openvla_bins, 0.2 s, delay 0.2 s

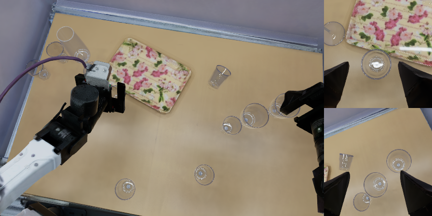R 358 -17 517, 31 -71 63, 88 46 10, 83. L -168 -57 669, 18 -66 73, 97 22 -4, 83. Camera 757, 0 -24 -97

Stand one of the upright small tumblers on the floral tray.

128 128 128 128 128 128 255 129 130 140 128 128 128 255
